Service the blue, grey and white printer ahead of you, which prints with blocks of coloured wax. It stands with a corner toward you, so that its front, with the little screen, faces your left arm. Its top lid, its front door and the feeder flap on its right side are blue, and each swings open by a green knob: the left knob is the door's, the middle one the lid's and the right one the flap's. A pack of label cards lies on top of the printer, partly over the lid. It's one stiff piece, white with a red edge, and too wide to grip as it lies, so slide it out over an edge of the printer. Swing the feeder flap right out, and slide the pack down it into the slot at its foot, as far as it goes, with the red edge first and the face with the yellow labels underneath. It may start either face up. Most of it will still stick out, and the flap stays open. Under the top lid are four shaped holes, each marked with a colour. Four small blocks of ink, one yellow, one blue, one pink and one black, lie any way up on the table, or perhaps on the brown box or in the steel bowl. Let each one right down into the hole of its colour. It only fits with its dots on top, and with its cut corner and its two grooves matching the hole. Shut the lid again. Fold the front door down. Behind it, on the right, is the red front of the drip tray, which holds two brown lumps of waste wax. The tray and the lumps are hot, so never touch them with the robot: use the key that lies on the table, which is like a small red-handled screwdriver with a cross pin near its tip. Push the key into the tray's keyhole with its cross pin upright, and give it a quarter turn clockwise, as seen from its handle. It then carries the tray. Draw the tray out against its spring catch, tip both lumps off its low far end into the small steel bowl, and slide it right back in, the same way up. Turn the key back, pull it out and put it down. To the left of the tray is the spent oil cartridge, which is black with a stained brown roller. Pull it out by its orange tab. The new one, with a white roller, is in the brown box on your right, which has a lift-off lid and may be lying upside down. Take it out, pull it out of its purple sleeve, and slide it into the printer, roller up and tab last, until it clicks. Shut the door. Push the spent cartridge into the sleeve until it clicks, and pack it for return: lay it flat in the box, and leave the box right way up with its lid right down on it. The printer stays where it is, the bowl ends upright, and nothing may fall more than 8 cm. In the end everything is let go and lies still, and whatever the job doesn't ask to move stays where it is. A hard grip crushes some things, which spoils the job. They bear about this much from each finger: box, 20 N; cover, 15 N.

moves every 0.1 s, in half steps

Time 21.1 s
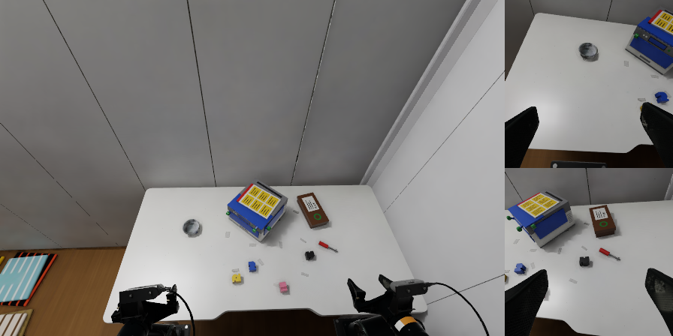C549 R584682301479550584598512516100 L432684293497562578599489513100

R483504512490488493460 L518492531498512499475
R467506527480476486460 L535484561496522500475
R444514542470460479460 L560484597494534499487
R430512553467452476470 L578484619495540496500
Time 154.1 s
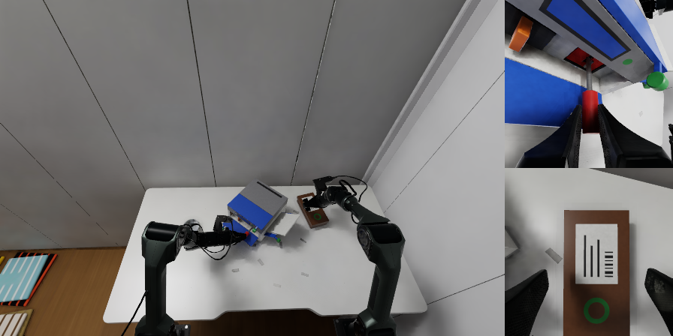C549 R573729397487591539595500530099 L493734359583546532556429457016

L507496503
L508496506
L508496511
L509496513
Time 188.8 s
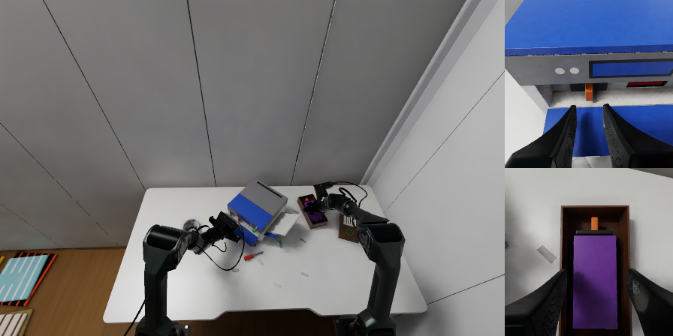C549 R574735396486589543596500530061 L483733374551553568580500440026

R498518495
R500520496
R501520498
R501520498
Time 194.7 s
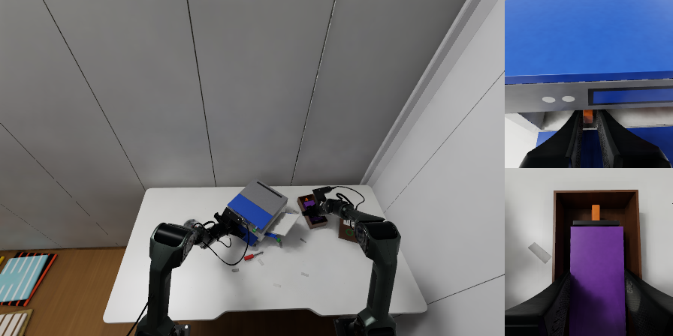C549 R574742396486588545596501528050 L487735379552554566579500439013

L499498502500498500487
L500498500500498500487
L503498499500500500493
L503498499500500500493
L503498499500500500493
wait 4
L499502497
L496506494
L495506491
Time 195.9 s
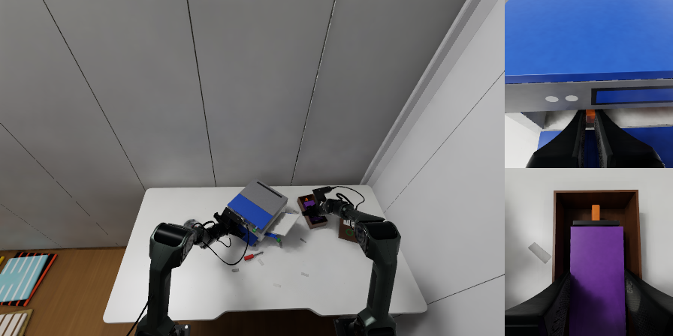C549 R574742396486588545596501528050 L487735380552554567579500439008

L493506488
L490506484
L488506483
L485506480
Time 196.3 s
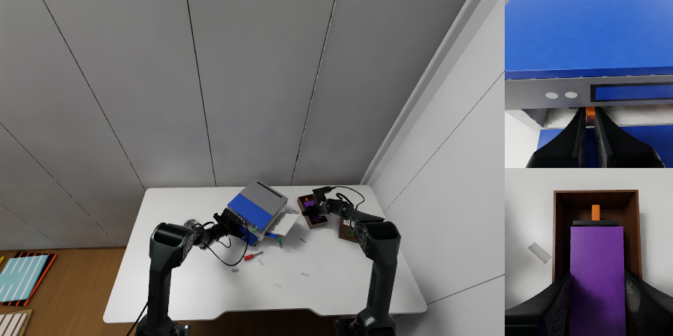C549 R574742396486588545596501528050 L486735379552553567579500439008

L483504476
L487504476
L485504475
L485504475
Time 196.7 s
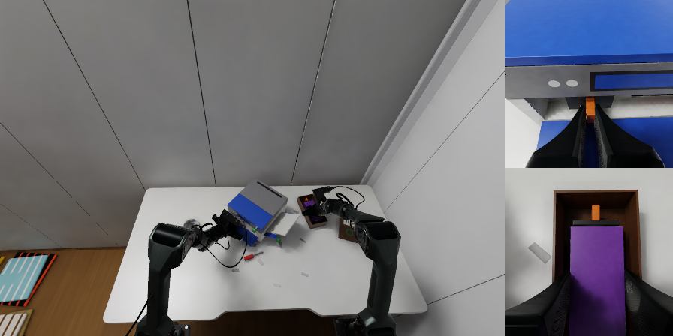C549 R574742396486588545596501528050 L485735377552553567580500439008

L486502478
L491502482
L493504486
L493504488
L493504488
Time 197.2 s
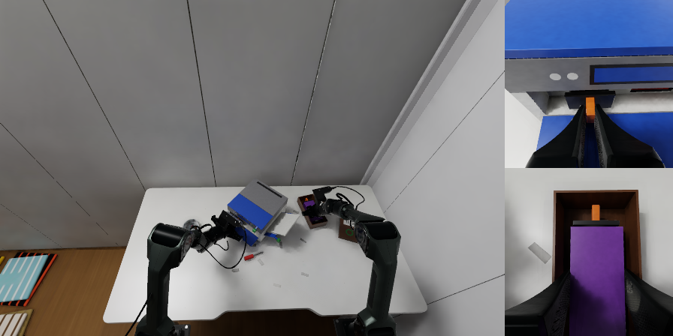C549 R574742396486588545596501528050 L484735376552553567580499439008

L493502488
L496504489
L497504492
L500502496
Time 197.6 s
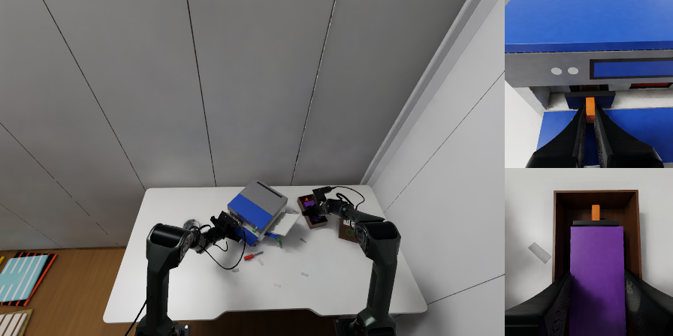C549 R574742396486588545596501528050 L484735375552553567580499439008

L500502496
hold
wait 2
L484502481
L471504464
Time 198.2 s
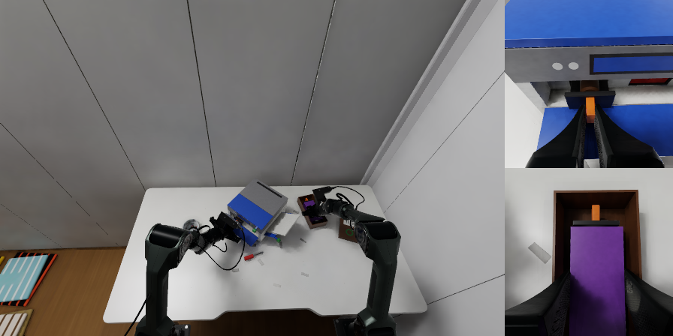C549 R574742396486588545596501528050 L482735374552553567580499439008

L464504450
L461504448
L459504447
L460502445
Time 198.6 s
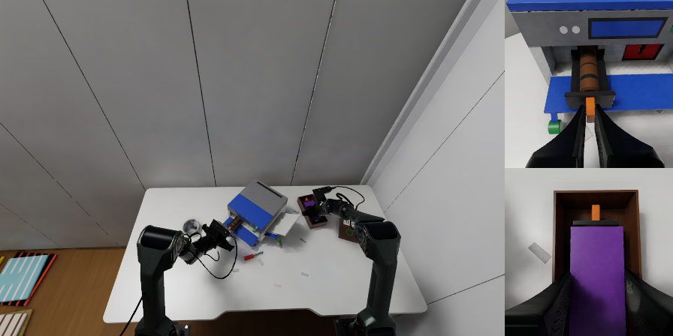C549 R574742396486588545596501528050 L475735365552554567580499439008

L461502448
L461500448501502503493
L462500449
L462500449
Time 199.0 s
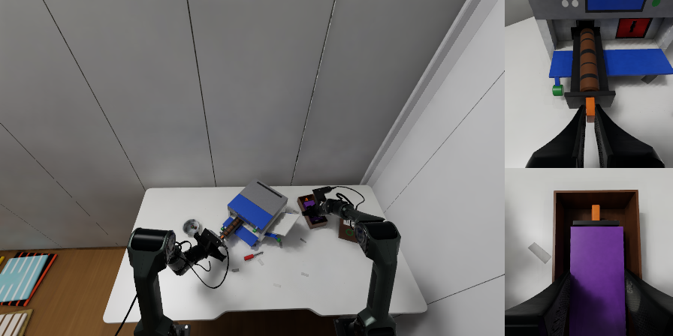C549 R574742396486588545596501528050 L468735355551555566579499439008

L461488452
L460476454
L506476445507528503493
L556480438513556504493
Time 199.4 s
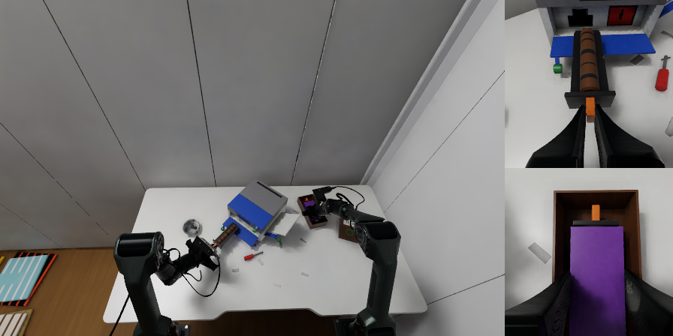C549 R574742396486588545596501528050 L465733345555556562575500434008

L587488429517576506493
L595490421519582507493
L601500424514584502493
L604508430509584500493
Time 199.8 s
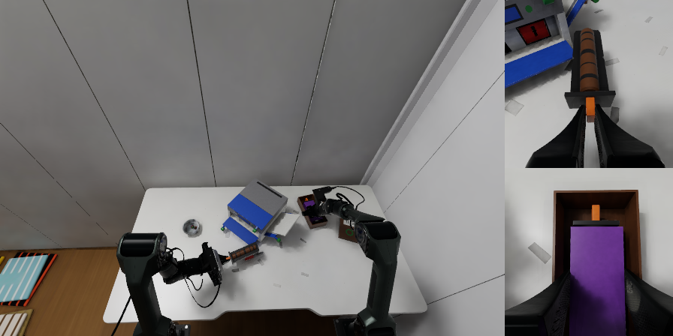C549 R574742396486588545596501528050 L480732332577554535537508407008

L613530439495578497493
L620548444479572497493
L581556466480544499493
L538554485489520499493
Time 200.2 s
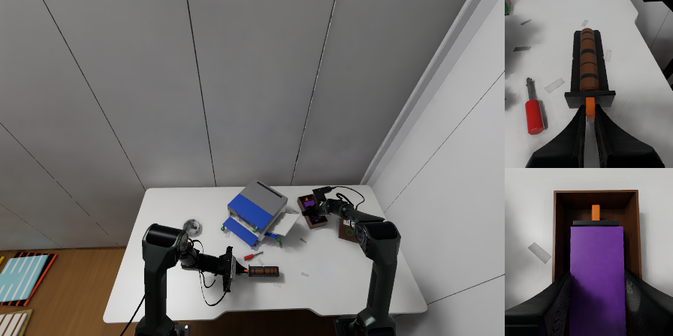C549 R574742396486588545596500528050 L497739322584554500501500400008

L512544499
L506534510
L507518514
L506508516
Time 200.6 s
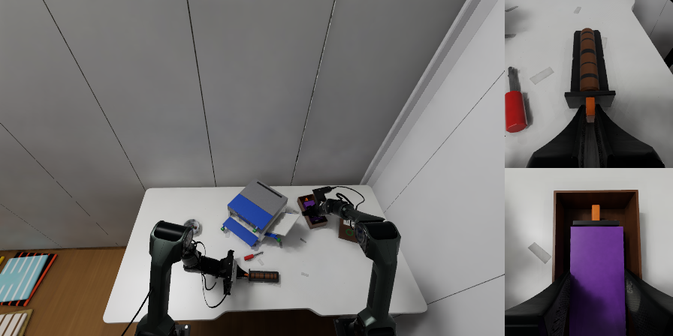C549 R574742396486588545596500528050 L497745321584555498499499400008

L507500514
L507500514
L507498514
L507498514
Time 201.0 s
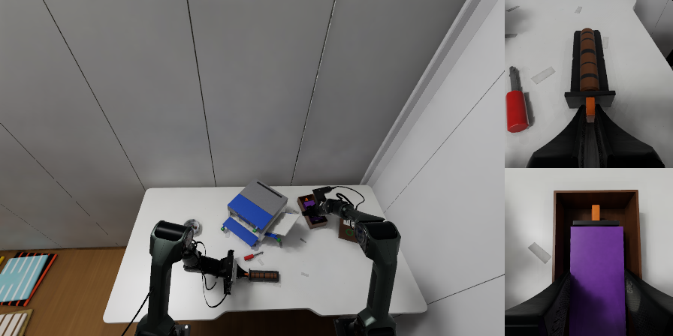C549 R574742396486588545596500528050 L497745322584554499499499400008

L506498510
L504500506
hold
hold
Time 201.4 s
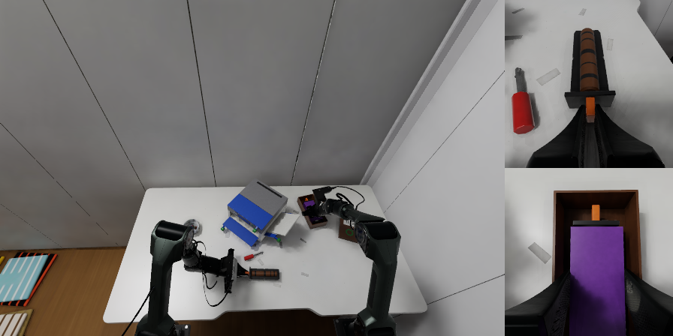C549 R574742396486588545596500528050 L498745323585553500500500400008

hold
hold
R500474500 L501500498500500500514
R500446500 L501500498500500500509
R499422497 L499500497499500502517
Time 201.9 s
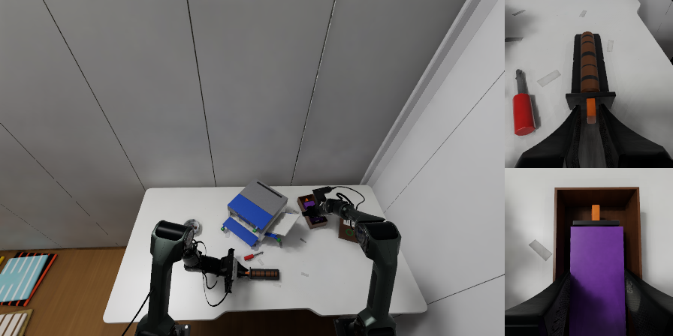C549 R574741394487590542596501529050 L498745323585553500500500400019

R499398502 L498502499499500502511
R486374520519484489490 L472486498499500502506
R473360529531466477490 L445470498
R456348528545446462490 L454444527513494502500
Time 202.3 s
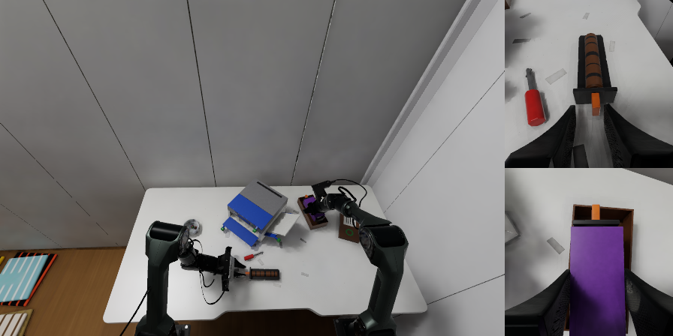C549 R572729394488589544592492539050 L494741325585552502501502400027

R445338522556434453490 L473428547526490501500
R433352506562430454490 L493406579545486499500
R424370492566426459490 L499392599558482499500
R407396482566424463490 L503388614570482498500
